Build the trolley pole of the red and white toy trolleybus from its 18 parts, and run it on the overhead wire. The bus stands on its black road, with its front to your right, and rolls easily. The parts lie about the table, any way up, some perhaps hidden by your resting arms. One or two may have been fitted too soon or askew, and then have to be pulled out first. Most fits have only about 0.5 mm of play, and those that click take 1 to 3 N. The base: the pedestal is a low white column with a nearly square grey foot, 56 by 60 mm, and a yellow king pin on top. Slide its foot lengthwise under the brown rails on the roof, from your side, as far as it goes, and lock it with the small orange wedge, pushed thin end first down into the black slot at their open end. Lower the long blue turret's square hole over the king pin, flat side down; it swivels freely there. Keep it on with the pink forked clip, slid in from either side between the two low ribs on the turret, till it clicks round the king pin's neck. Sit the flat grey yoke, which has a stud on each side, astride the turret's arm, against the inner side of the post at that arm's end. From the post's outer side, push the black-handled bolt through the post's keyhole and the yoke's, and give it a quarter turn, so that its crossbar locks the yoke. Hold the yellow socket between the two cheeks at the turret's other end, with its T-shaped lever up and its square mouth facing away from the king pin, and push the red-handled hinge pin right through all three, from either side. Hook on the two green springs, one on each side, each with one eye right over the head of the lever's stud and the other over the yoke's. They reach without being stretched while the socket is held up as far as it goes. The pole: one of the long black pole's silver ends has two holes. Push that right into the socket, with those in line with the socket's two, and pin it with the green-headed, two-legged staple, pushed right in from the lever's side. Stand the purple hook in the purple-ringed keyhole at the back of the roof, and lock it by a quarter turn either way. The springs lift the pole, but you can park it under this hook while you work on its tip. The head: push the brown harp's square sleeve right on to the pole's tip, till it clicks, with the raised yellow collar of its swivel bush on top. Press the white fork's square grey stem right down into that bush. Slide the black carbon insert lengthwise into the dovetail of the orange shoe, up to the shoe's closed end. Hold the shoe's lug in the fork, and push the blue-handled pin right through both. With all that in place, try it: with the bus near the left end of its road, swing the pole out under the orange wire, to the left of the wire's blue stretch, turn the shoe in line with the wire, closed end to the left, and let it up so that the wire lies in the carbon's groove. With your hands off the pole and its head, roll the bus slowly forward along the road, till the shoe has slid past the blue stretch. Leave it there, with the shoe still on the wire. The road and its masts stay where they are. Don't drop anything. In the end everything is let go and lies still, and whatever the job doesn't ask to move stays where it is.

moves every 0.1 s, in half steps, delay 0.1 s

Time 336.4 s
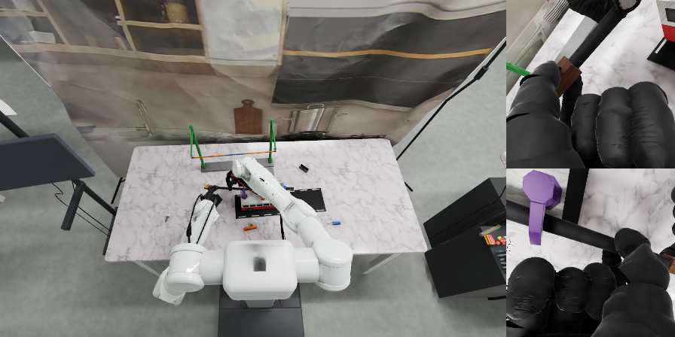C559 R458811413446564446491432427010e537761354 L438812414504496600500600504013e412784290

L503498500
L503498500
L503498500
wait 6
L504498501
L506498500
L506498500
L504498501
L504498501
L504500501
L504500501
L504500501
L504500501
L504500501
L504500501
L504500501
L503500500
L503500500
L503500500
L504500498501502499519
L503500500501502499519
L503500500500502500511
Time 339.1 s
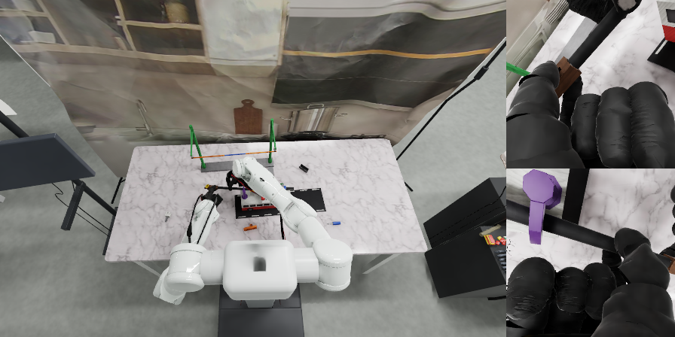C559 R458811413446564446491432427010e537761354 L440811414505495600501600505019e412784291

L490508499
L490506499
L491506497
L493506499
L494504500
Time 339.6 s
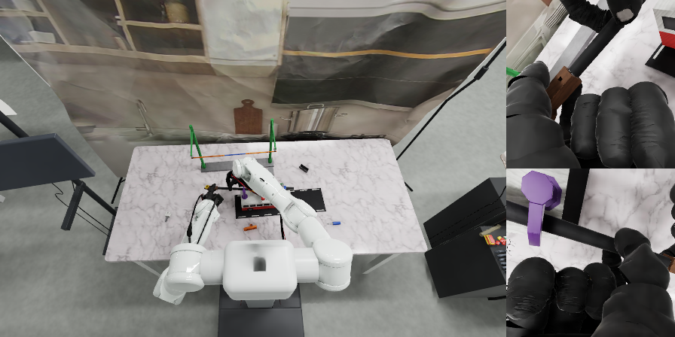C559 R458811413446564446491432428010e537761354 L440811414506495600501600505025e412784291

L496504499
hold
hold
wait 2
L500502486
L498502473
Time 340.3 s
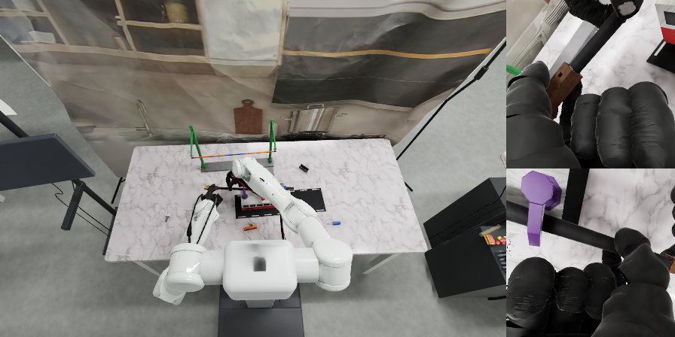C559 R458811413446564446491432428010e537761354 L439812413505496600500600504025e412784290

L498500473
L498500484
L498498487
L500498486
L500498486
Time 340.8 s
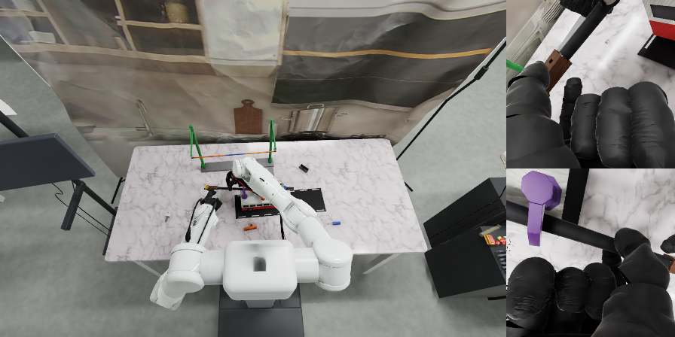C559 R458811413446564446491432428010e537761354 L439812409505496600500600504025e410782286

L500498486
L498498484
L498498487500498500500
L498498493
hold
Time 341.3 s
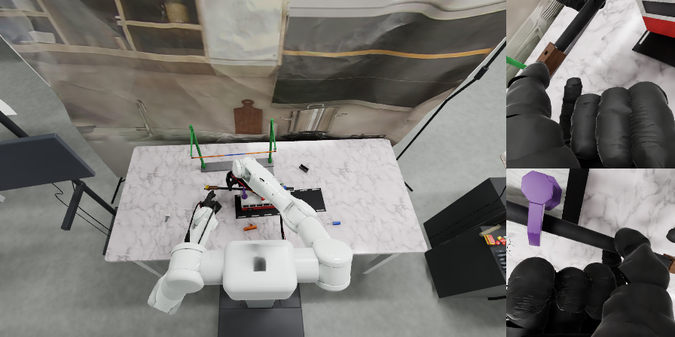C559 R458811413446564446491432428010e537761354 L438813405505496600500600504025e409782282

hold
hold
hold
hold
Le473488510
Le450476521
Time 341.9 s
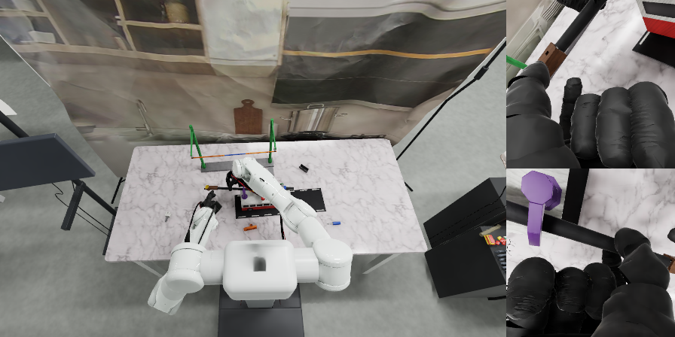C559 R458811413446564446491432428010e537761354 L438812405504496600500600504025e408781283

Le441468530
Le440464534
Le436456538
L497502497e434450542
L494504497e434446545
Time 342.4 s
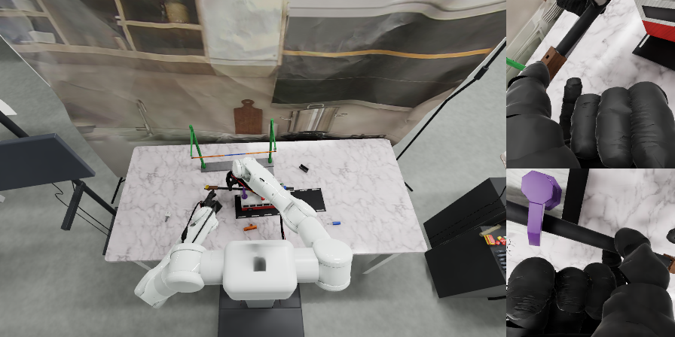C559 R458811413446564446491432428010e537761354 L439812405505495600500600505025e397775289

L493504496e436440549
L490506496e439436552
L489506497e443434554
L486506497e449432556
L482506496e453428558
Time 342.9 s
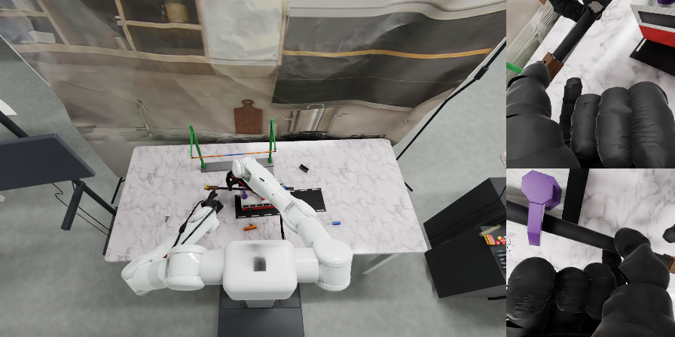C559 R458811413446564446491432428010e537761354 L441811406506495600501600505025e387765299

L480506495e459426557
L479504496e463424559
L479504496e470422560
L477504495e473418566
L477504495e477410573
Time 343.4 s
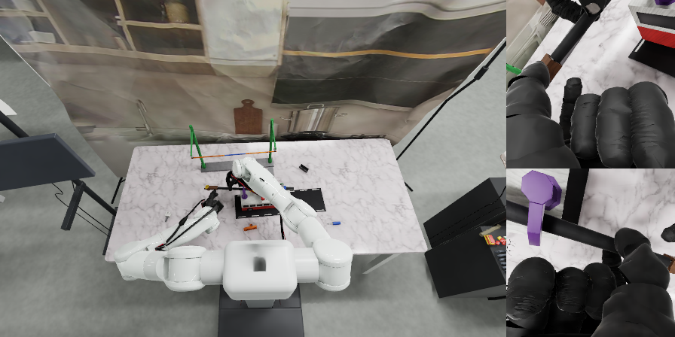C559 R458811413446564446491432427010e537761354 L441812406507495600501600505025e381754310

L472504495499494501500e479398580
L463506495497492503500e483388587
L455506495499490504500e488376594
L446506495497490506500e495364601
L438506496499488507500e502354607
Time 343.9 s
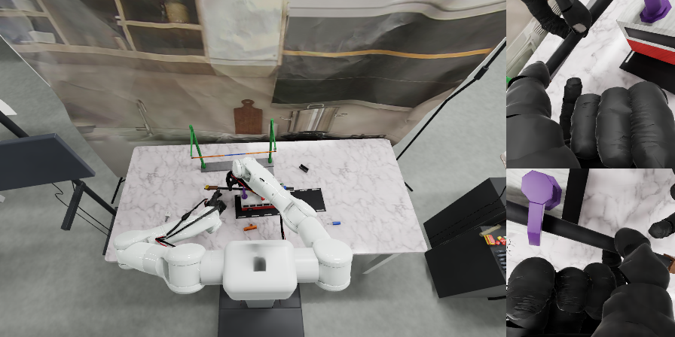C559 R458811413446564446491432427010e537761354 L446811406510495599504600505026e380748318

L429506496499486507500e511344616
L419504497499484510500e520332621
L408504498499482513500e521334614
L394502501500480517500e519344599
L384500502502478518500e516354585
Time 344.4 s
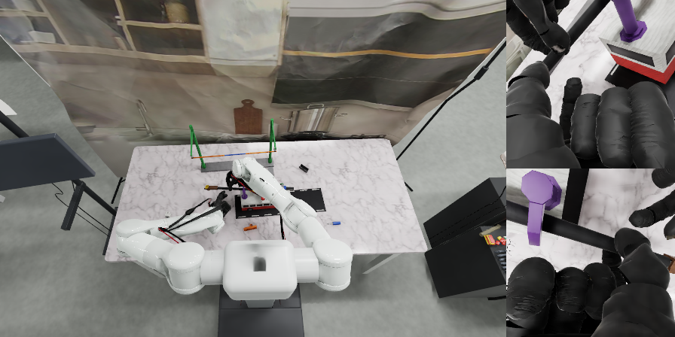C559 R458811413446564446491432427010e537761354 L453812404514496599509600503026e382741327

L376498505503476520500e513366570
L369498507502476521500e508378555
L367496508503476523500e505390541
L369494510505476521500e501406528
L374494510505476518500
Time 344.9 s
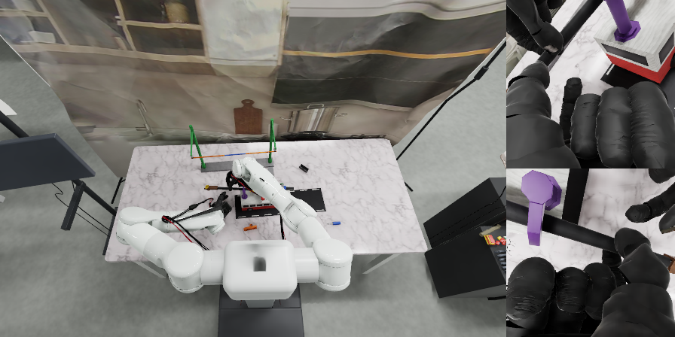C559 R458811413446564446491432427010e537761354 L453813404515497599508600502026e384733335

L386494509503476517500
L402498503500478511500e497450506
L419500500502480507500e499454507
L417496503503480508500
L415498502502480510500
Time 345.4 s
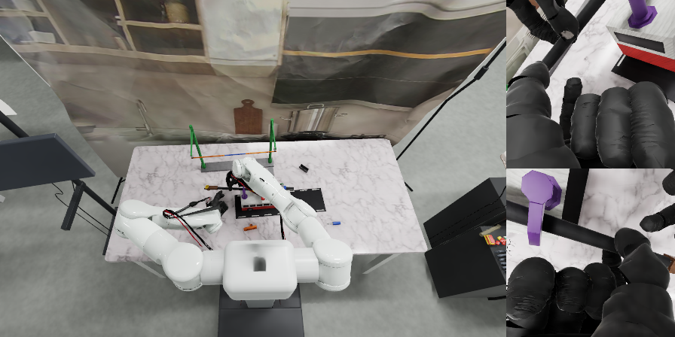C559 R458811413446564446491432427010e537761354 L449812405513496599505600503026e385727338

L415498502502480510500
L441502498500486506500
L463506495499492504500
L479504496
L487502499
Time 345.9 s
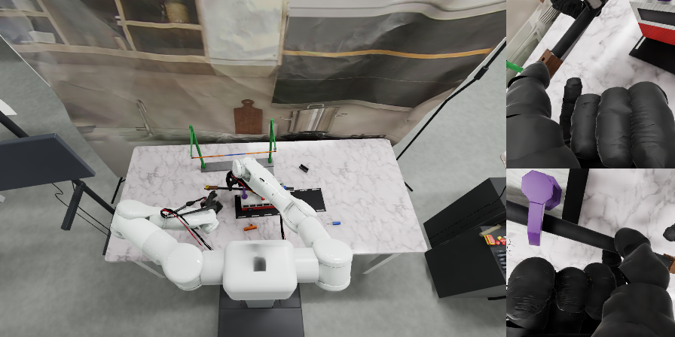C559 R458811413446564446491432427010e537761354 L440812405506496600501600504026e384724337

L491502497
L494500500
L497500500
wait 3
L484498490496512507500
L470496482489524514500
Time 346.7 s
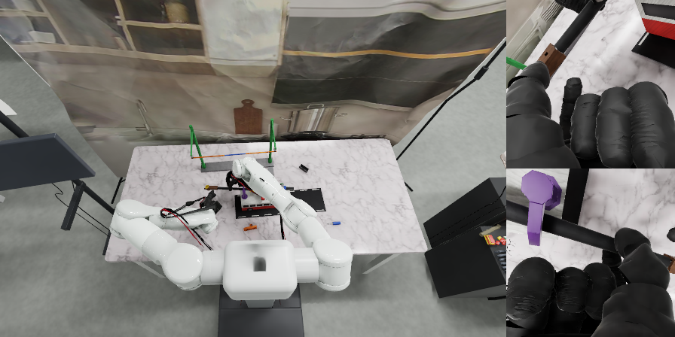C559 R458811413446564446491432427010e537761354 L438812405507497600499600503026e383723335

L458494477486526517500
L461490480489528517500
L461490480489528517505
L461490480488526519505
L461490482489526517500
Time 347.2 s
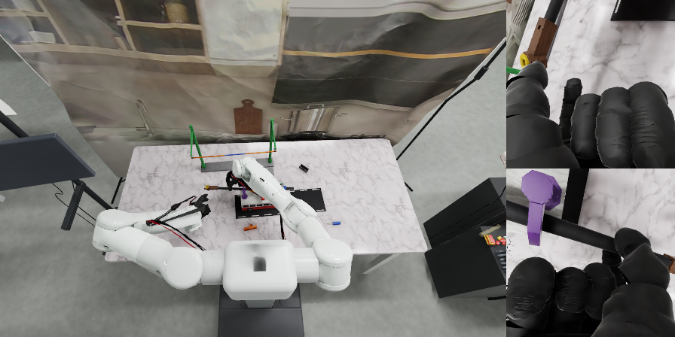C559 R458811413446564446491432427010e537761354 L429812399532512594483598494028e376716322

L464490482489528517500
L461490482489528517500
L461488485489526517500
L460488487490526516500
L463488487490526516500
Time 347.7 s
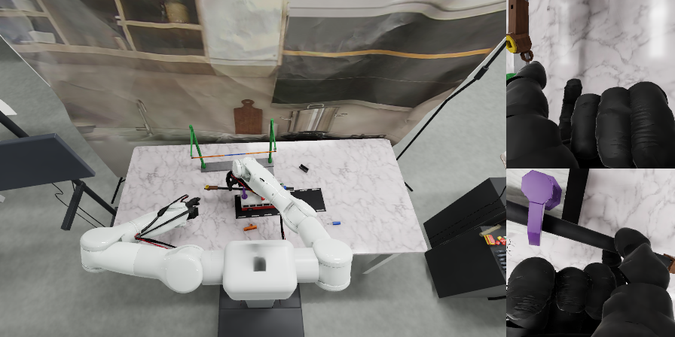C559 R458811413446564446491432427010e537761354 L420810393553530580464593489029e371716307

L461492485488524516506
L463492489489526517506
L462498494489524520500
L462500497489522520500
L459508499486522523500
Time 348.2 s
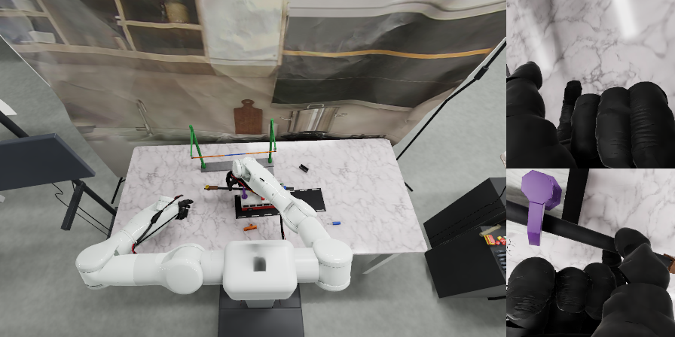C559 R458811413446564446491432427010e537761354 L410810388563548561446584490034e370721298

L458514504485520524500
L456524502485520527500
L456530500485518530500
L458532501485518530505
L459530502484520529505e534450586
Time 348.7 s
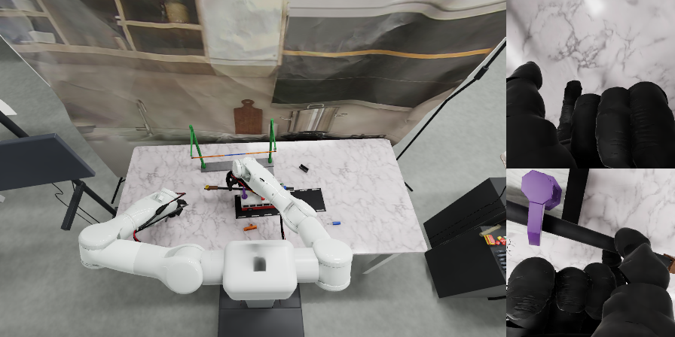C559 R458811413446564446491432427010e537761354 L400815389559569543427568491035e373710312

L459528505484520529500e539454587
L455530501484518531500
L458532501484518529500
L459532502484520529500
L459530505484520529500e555488578
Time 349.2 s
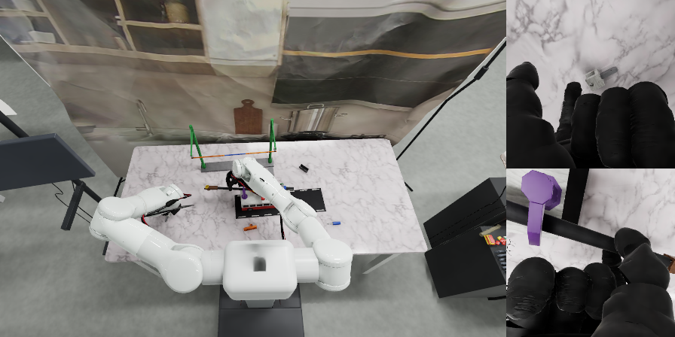C559 R458811413446564446491432427010e537761354 L389822390544587523411546497038e381703330

L460530504484518529500e562492579
L473518499490512519500
L477516498490510516506
L475518501490512519506
L476520502490512519500e545508546
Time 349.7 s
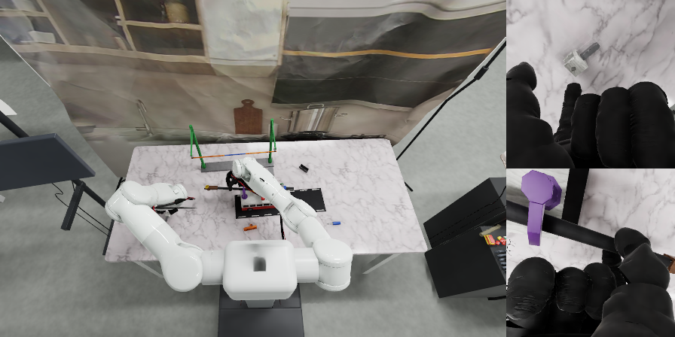C559 R458811413446564446491432427010e537761354 L381827391528595509404528505042e391702344

L486514497493508510500e539500535
L486508500495508509500
L484510499495506509500
L487510499495506509500
L487510499495506509500e532508525
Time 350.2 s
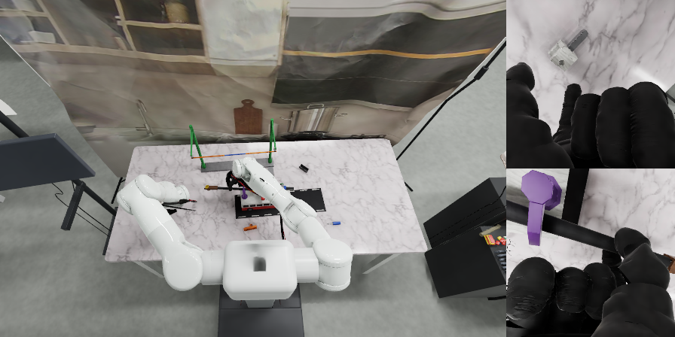C559 R458811413446564446491432427010e537761354 L377830392519598503402519510043e398704350

L489510500495506509500e537508528
L486510500495506511500
L490508499496504507500
L497506497
hold
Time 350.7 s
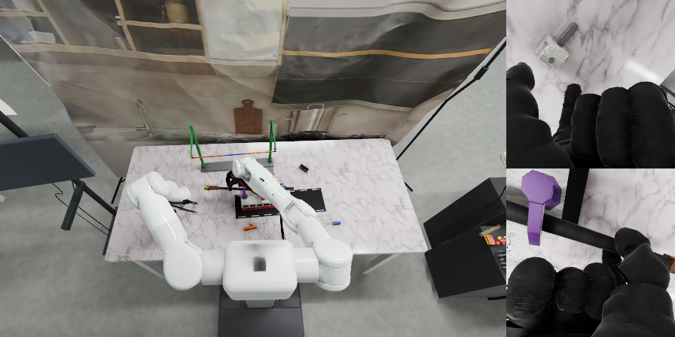C559 R458811413446564446491432427010e537761354 L374831392513599499402513513043e404706355

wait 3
L501518496500502500494
L500532494500504500494
L503532491
L503526494501502499500
L503522497
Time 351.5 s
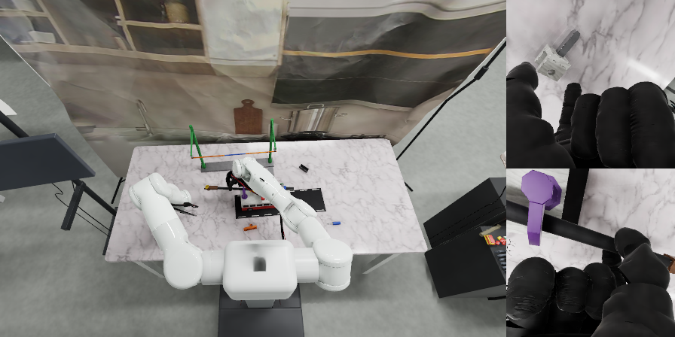C559 R458811413446564446491432427010e537761354 L374837390513599499402513516039e404709356

L501520496e511514508
L503512497e511508508
L500510497
L498514496
L500512497
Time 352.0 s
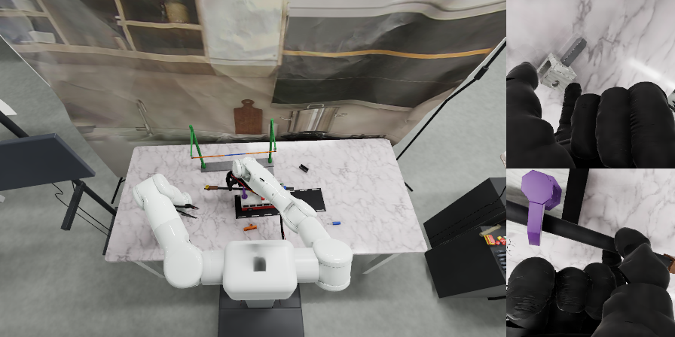C559 R458811413446564446491432427010e537761354 L374840390513599499402513516039e405712357

L503508500500502500492
L503508503501502499492
L501508501500500497493
L501506501
L503504500500500500474
